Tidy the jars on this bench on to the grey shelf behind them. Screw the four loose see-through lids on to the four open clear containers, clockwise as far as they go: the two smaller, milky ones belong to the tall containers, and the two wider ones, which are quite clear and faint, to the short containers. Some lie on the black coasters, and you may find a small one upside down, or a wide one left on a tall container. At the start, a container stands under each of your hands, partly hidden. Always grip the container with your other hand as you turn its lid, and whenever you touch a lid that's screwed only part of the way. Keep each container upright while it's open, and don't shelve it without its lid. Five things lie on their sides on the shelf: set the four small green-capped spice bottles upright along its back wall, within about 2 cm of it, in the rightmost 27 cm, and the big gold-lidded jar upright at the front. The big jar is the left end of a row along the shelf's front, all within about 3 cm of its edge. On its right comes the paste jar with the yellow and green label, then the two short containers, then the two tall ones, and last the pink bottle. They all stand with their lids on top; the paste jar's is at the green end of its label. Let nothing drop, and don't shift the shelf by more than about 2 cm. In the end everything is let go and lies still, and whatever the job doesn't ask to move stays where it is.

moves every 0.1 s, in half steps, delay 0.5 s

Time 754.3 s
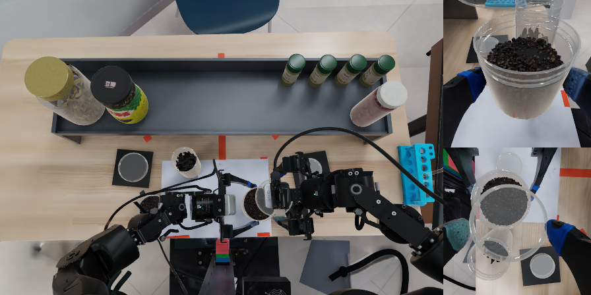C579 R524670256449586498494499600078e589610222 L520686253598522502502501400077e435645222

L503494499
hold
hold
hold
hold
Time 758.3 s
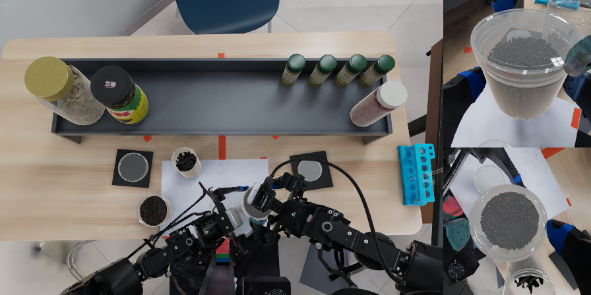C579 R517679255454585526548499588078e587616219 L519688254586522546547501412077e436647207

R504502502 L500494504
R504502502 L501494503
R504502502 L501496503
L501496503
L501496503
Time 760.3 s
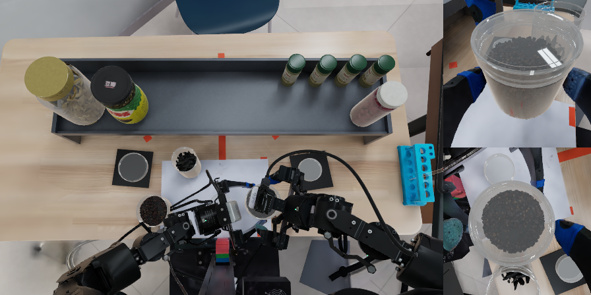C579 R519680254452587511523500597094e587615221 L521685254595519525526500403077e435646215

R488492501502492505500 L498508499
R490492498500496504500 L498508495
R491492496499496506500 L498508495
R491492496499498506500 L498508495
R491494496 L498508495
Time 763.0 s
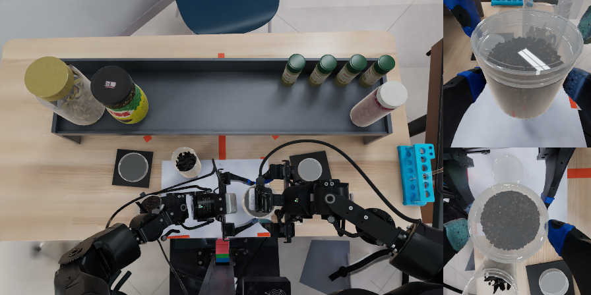C579 R518680255449586505508499600078e586617223 L520688254597522513513501401077e435646220

R500500500500500500490 L500500500500500500490
R500500500500500500490 L500500500500500500490
L501496503
L503498495
R502494501501496498490 L501498498500504500490
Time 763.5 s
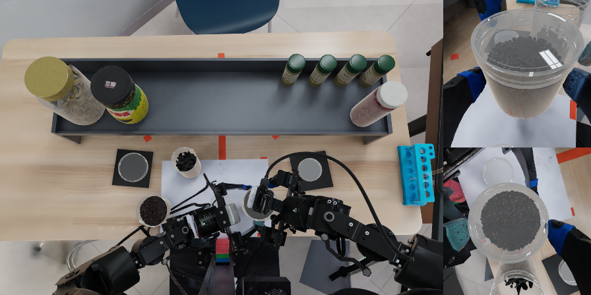C579 R517680253452586517532500595078e587616220 L520688252591522534535500406077e435646212

R502488501501490498490 L501498498500510500490
R500486500500488500490 L500498500500512500490
R498490499502492501490 L499500502502506501490
R498496499
R497498496 L498504499
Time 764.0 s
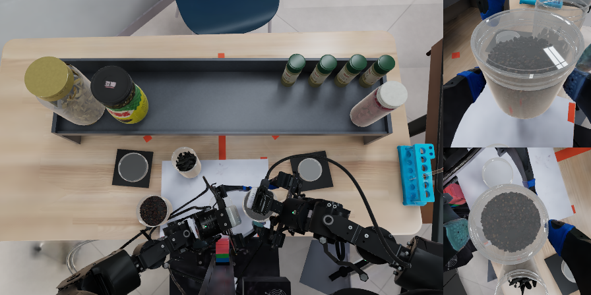C579 R517680253452586517532500595078e587616220 L520688253591522534535500406077e435647211

R496498498 L498504499
R496498498 L498504499
R496498498 L498504499
hold
hold
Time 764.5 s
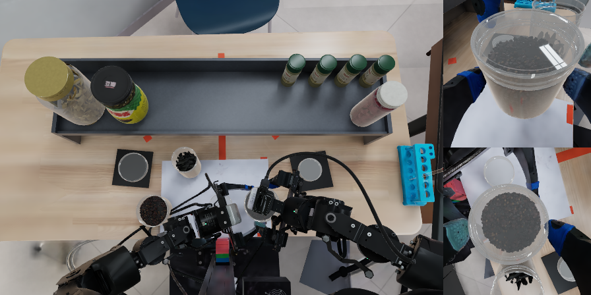C579 R518679253452587515528499596078e587615220 L521687253593521530531500405077e435647212

R498498499499512502490 L498502499500490500490
R500498500499524502490 L497502501500478500490
R498498499499520502490 L499504497497482501490
R499498502499512502490 L500504500497492501490
R499498511499510502490 L497502512501494503490
R499498511501510503490 L494504513501494503490
R499498511501510503490 L494504513501494503490
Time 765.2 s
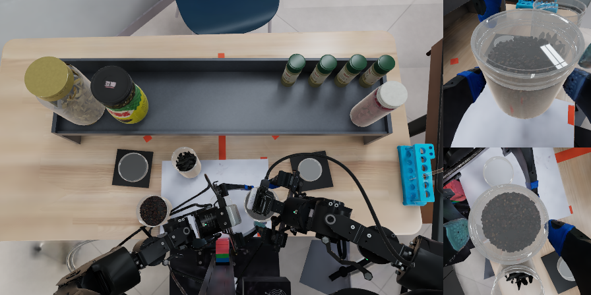C579 R518679253453587517533499595078e587615220 L521687253592520535535501406077e435647212

R499498511501510503490 L497502512501494503490
R499498511501508503490 L495504511501494503490
R500498509500506500490 L496504509499494502490
R499498506 L497502507
R500500504 L496502505
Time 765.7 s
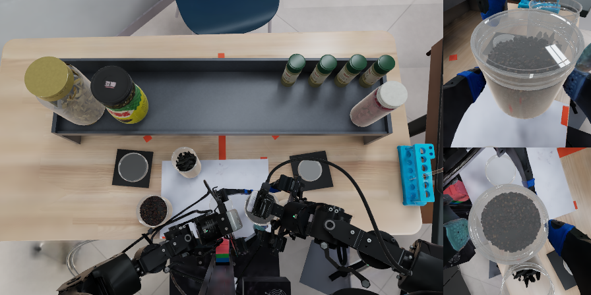C579 R518679252454587517533499594078e588615219 L521687251592520535536500407077e435647209

hold
hold
hold
hold
hold
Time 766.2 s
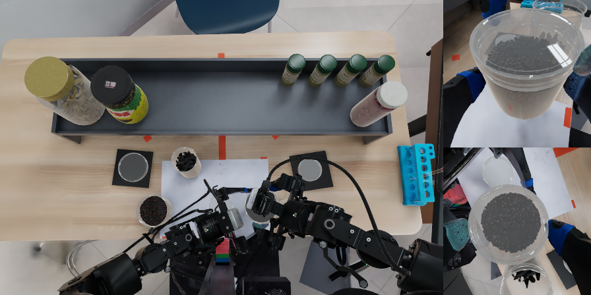C579 R518679253454587518536500593078e588615219 L521687252591520537538500407077e435647209

hold
L500502500500500500518
L500500500500500500518
R502502492501492498490 L504498491501506498514
R502504490499494497490 L514490484502510496500
R502504492 L510492489502508496500
R501502494 L507494494
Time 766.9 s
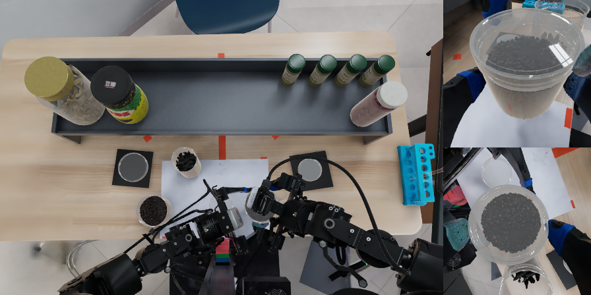C579 R518678254454586521541500591078e587615219 L520687254589521540541500409080e435647209

R502502496 L506496496
L478492485
L451486477
L442482477499500502500
L451476486
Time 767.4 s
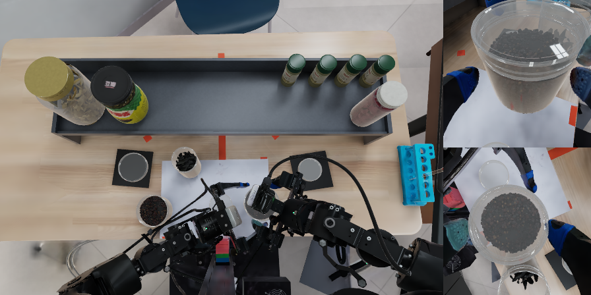C579 R518678254454586520539499592078e587615219 L520688254589522539540500408094e435647209

L459466503499498502500
L462462511
R488474512 L464446525500500504500
R475448524 L463438536498500508500
R456426552505502503490 L464424549499498511500
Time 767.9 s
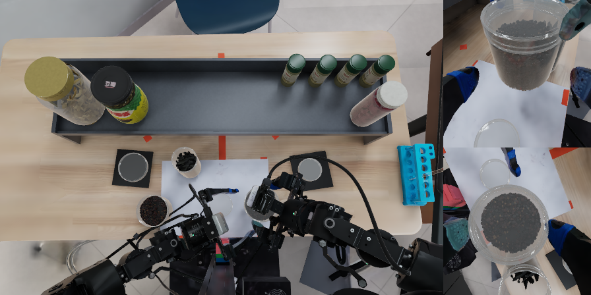C579 R518678254454587520538499592078e587616220 L511685249590523538539501408094e427642207

R447422570505504503490 L465416556499498511500
R452436574505504503490 L472426544500500509500
R460450572505502503490 L477440534503500508500
R469462565 L481452526501500507500
R465466565 L478468514499496506500e487478494
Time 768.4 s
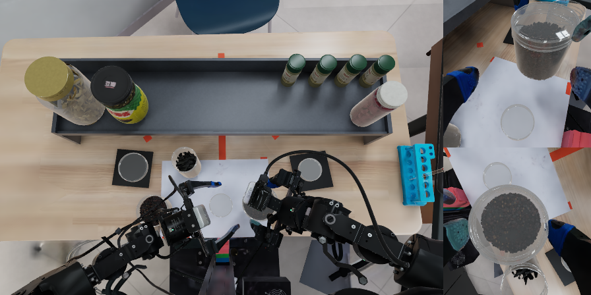C579 R515673255455588517538501592078e586617222 L502676254588530538539500408094e418634207

R465470570 L475482501500494504500e487476485
R466472568 L475494488496494505500
R468476569 L475508477496492503500
R467480571502504501490 L478520467499490502500
R469484570 L480532457497490501500
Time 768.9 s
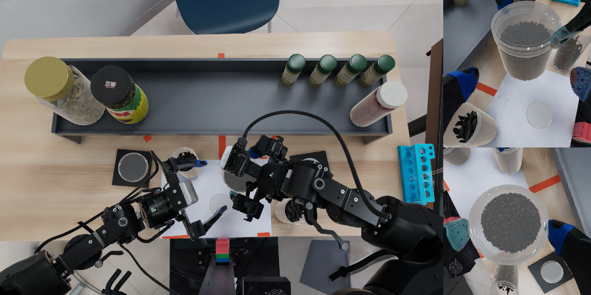C579 R503660272454587519539500592078e575624238 L494661264584538539541503409094e411625210

R468488569e458472547 L473530459495490502500
R468492569e456468546 L462530462491488505500
R468492569 L456532466492486507500
R462494566 L458530467493486506500
R457498564 L460530468493486506500
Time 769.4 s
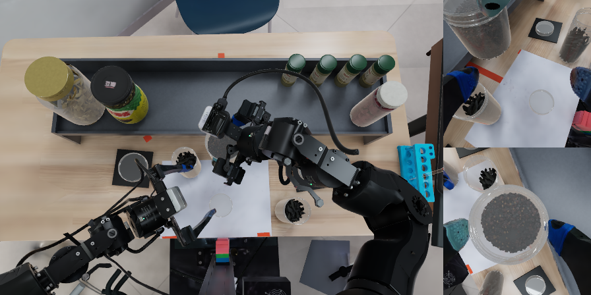C579 R495655288454586521540499592078e564624250 L488664259579541546549503413094e408619206

R463500555 L464528472493486506500
R461508541499504497490 L470524475494490504500
R459514531 L474520479495492502500
R460512519 L476518484494492504500
R470514512 L487510490496496503500
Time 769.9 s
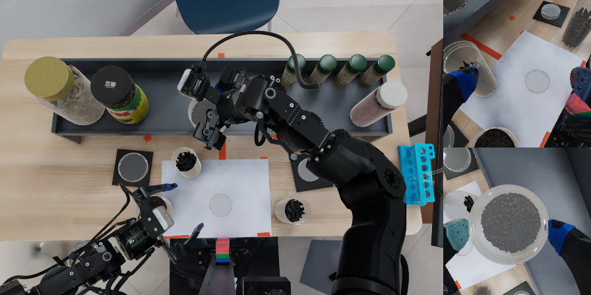C579 R485654303454586520540500592078e552619259 L479670252572546553559502419094e406612203

R479516508 L495504496
R483516503
R482512500 L496502498
R491512500499502502490
R497514501
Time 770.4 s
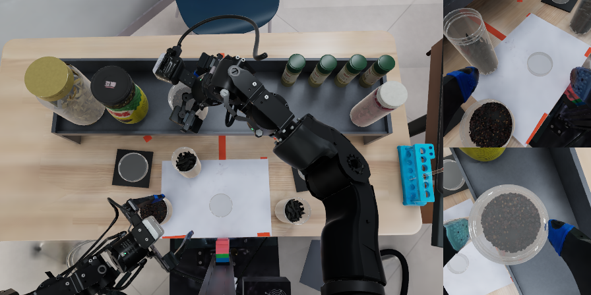C579 R475657310455587521541500591078e540617262 L473674248567549556564500423094e405610203

R500516500
R499516502
R497512501
R496506498
hold
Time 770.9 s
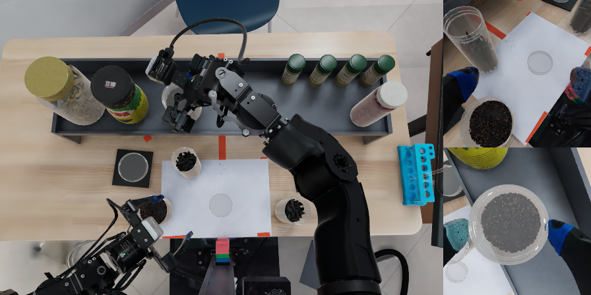C579 R472661310454586521541500591078e536618262 L473674248567549556564500423094e405609203

hold
hold
hold
R499500502500500500517
R499500502500500500517
